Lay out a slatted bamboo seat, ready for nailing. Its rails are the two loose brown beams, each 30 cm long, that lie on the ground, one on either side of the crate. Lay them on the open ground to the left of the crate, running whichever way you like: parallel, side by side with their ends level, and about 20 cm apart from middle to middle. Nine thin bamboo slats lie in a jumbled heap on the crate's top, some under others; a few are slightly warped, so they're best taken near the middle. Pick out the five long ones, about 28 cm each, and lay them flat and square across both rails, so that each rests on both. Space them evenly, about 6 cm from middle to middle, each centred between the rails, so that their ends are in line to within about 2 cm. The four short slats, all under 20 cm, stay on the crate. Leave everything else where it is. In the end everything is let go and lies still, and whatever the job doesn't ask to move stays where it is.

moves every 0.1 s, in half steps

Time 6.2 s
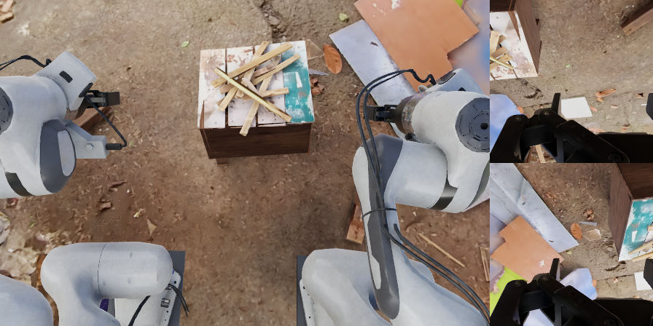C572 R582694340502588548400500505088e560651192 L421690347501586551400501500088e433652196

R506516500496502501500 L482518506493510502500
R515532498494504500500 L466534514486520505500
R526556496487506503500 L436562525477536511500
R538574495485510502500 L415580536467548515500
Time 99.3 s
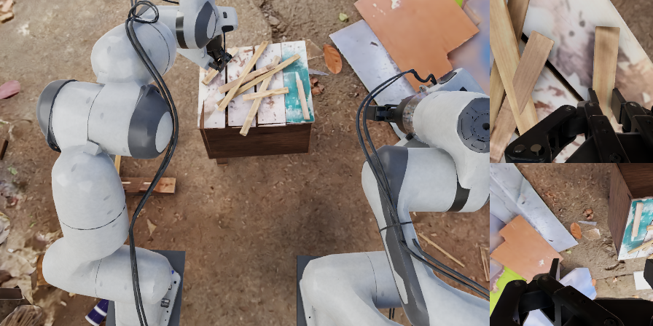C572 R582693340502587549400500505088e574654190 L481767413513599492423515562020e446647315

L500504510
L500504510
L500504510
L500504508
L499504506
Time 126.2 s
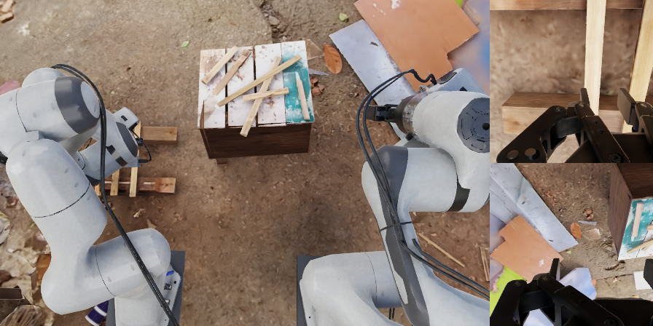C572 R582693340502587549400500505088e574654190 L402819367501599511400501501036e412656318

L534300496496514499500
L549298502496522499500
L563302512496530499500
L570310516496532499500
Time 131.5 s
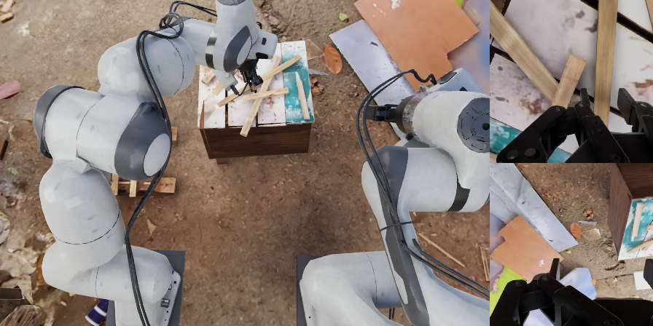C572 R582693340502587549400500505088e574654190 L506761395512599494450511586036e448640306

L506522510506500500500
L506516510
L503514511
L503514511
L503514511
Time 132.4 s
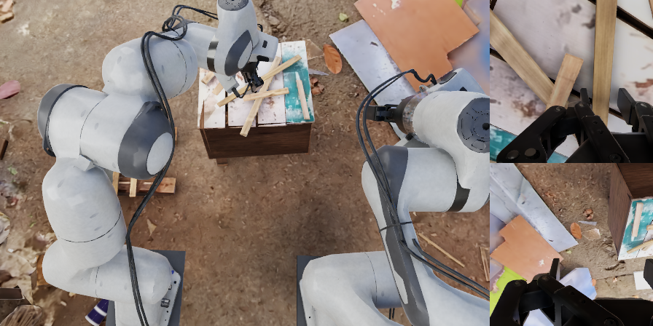C572 R582693340502587549400500505088e574654190 L507764396512599497450509586036e449641307

hold
hold
L500500500500500500464
L500500500500500500464
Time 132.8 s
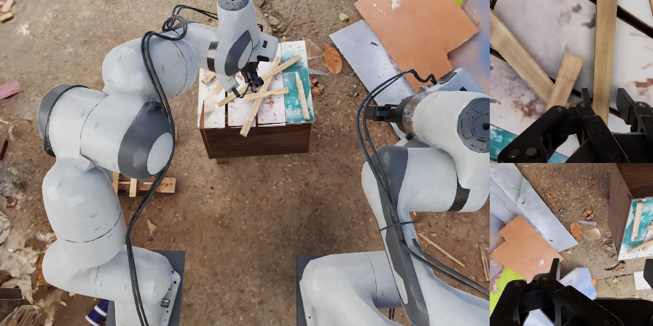C572 R582693340502587549400500505088e574654190 L507764396512599497450509586029e449641307

L500500500500500500466
L498502500500500500477
L496502499500500500483
L496502499500500500483
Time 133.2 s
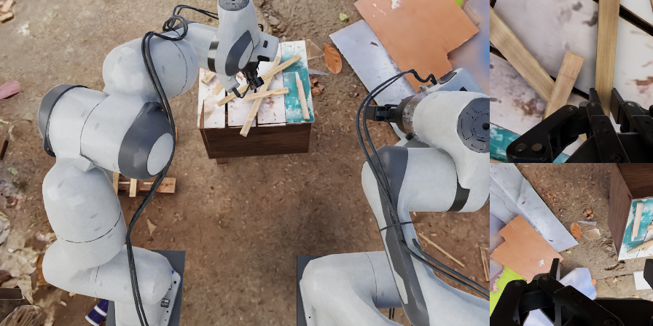C572 R582693340502587549400500505088e574654190 L507764396512599497450509586017e449641306

L496502499500500500483
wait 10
L496482499
L496464499
L496428499
L499394498
L492364490498490500490
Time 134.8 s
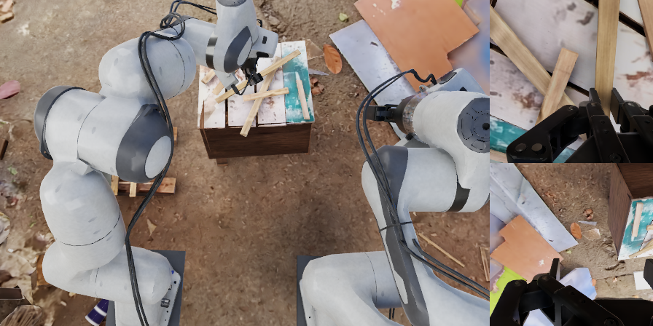C572 R582693340502587549400500505088e574654190 L506758398512599499449507586017e448639304

L486348482496480501490
L470362472496472501490
L457384465494470499490
L452418459494472499490
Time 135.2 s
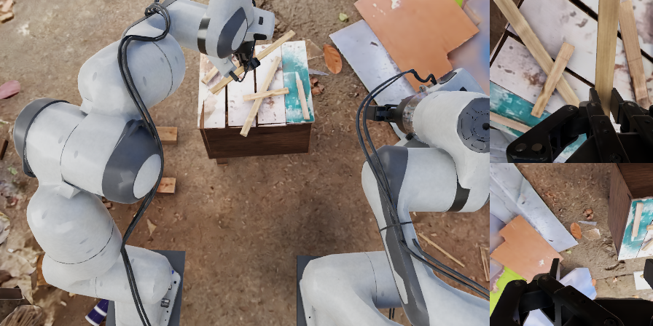C572 R582693340502587549400500505088e574654190 L501740398511599502440505580017e446633295

L451446457494476499490
L469468459492482498490
L486478464492490498490
L501482469493494496490
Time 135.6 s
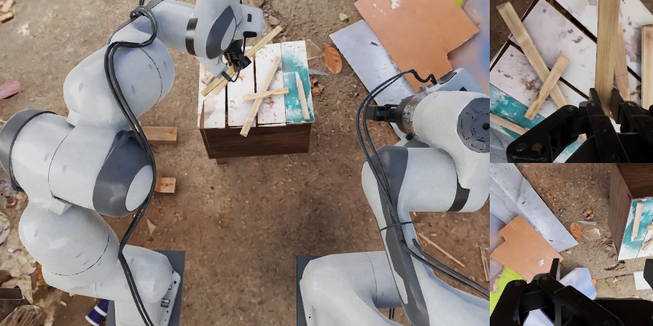C572 R582693340502587549400500505088e574654190 L495737395510599503434504575017e444631290

L508482475493496496490
L509480480495496497490
L509480482495498497490
L509480482
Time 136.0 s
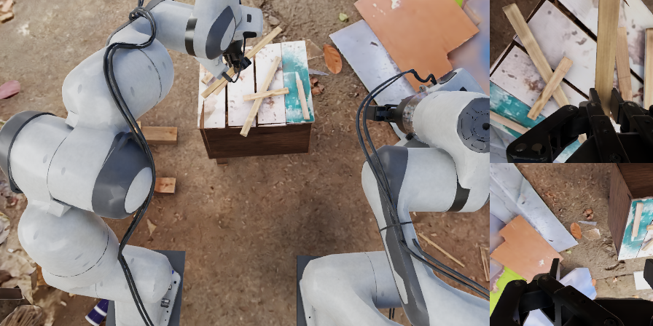C572 R582693340502587549400500505088e574654190 L496737394511599502433506574017e444630289

L508484485
L506492491
L503498497
hold
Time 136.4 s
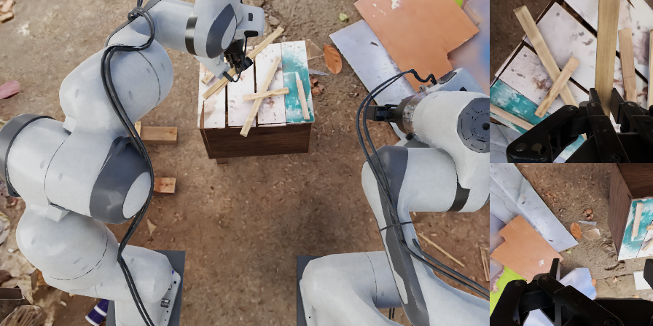C572 R582693340502587549400500505088e574654190 L497734392511599500433507574017e444630288

L497504503
L499504504
L501504504
L501504502
L503504503
L501504502
L501502504
L501502504
L501502504
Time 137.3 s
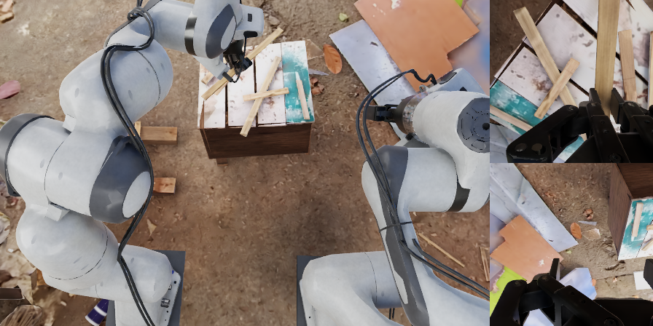C572 R582693340502587549400500505088e574654190 L496735392511599500433508574017e444630288

L501500504
L501500504
L501498504
L501498504
L473508501502490500490
L445518497502482500490
L403534490504468501490
L373544481503458503490
L349550468505450503490
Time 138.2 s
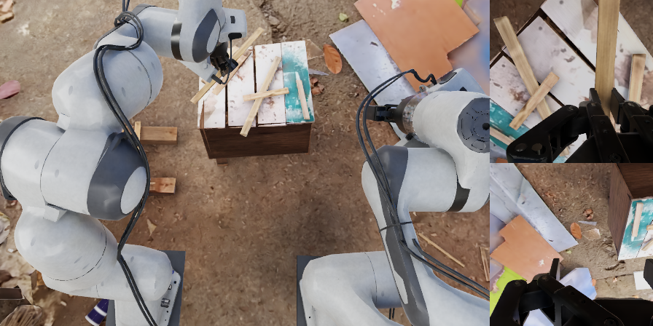C572 R582693340502587549400500505088e574654190 L483741393510600501423507564017e442629287

L339548460505444503490
L336548455507442504490
L337548453507442504490
L341552450507442504490
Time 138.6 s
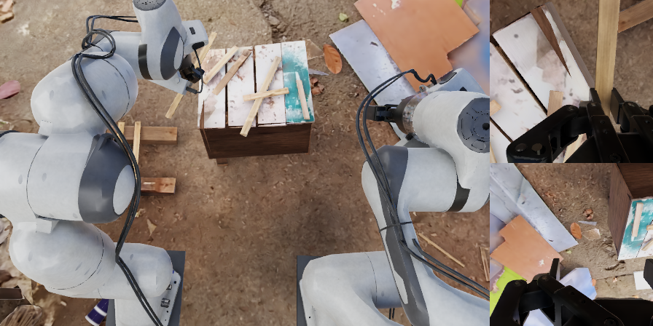C572 R582693340502587549400500505088e574654190 L459750390507600504409505541017e438628284

L346558449507442504490
L355570445507442506490
L362582441507444506490
L378598434507452506490
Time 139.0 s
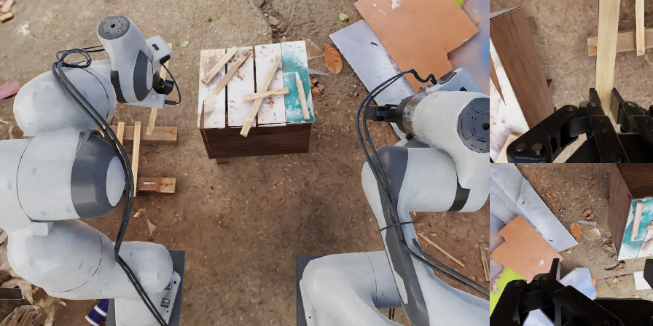C572 R582693340502587549400500505088e574654190 L436761383504600508401503513017e434627284

L391612432507460506490
L415630427505474505490
L433640423503484505490
L456650421501492502490
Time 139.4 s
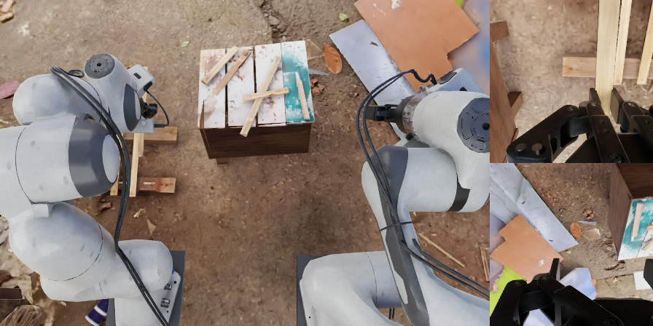C572 R582693340502587549400500505088e574654190 L423779373501600509400501499017e431631291

L472654423
L482658425
L487662429
L490662442
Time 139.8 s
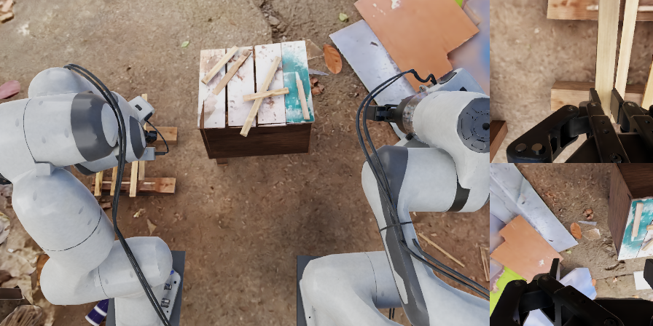C572 R582693340502587549400500505088e574654190 L419802361501600509400501498017e426640306

L493662455
L497652472
L500642490
L501620504
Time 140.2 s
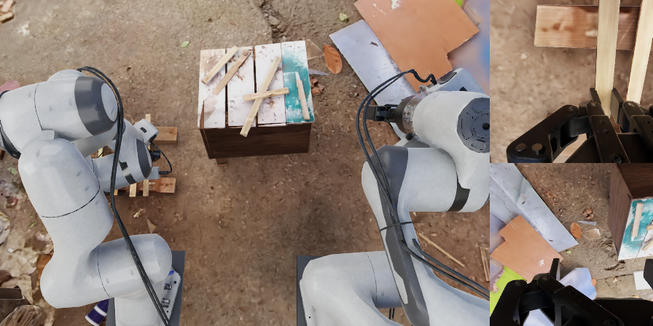C572 R582693340502587549400500505088e574654190 L418823354501600508400501497017e419657322

L503602513504504501490
L502576515506504501490
L500556515506504501490
L499536512504504501490
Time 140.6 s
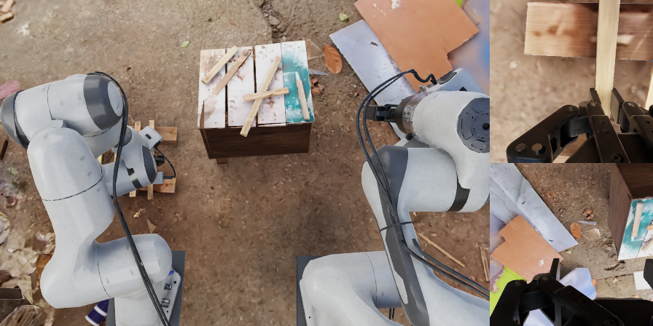C572 R582693340502587549400500505088e574654190 L418835355501600508400501497017e417669329

L500524510504504501490
L498512508504506501490
L498504508504506501490
L499500504504506501490
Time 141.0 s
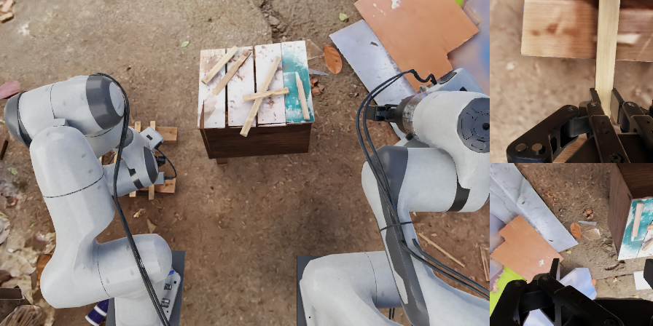C572 R582693340502587549400500505088e574654190 L418838356501600508400501497017e417672330

L497498503504504501490
L497498503504504501490
L497498503
hold
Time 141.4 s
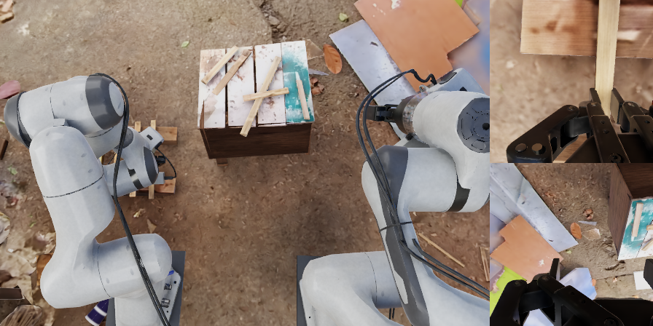C572 R582693340502587549400500505088e574654190 L418838356501600510400501498017e416672330

hold
L499498498
L499498496
L501498496
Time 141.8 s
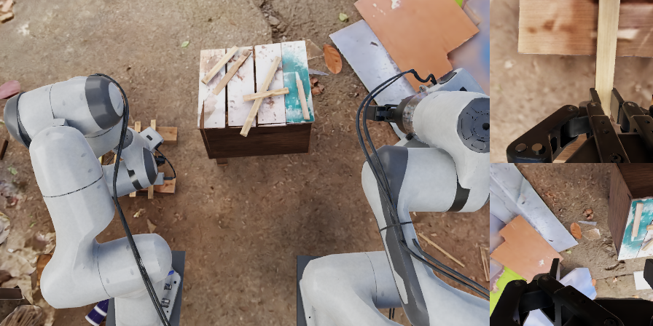C572 R582693340502587549400500505088e574654190 L418838356501599510400501499017e416673330

L501498496
L501498496
L500498498
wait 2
L500496500500500500519
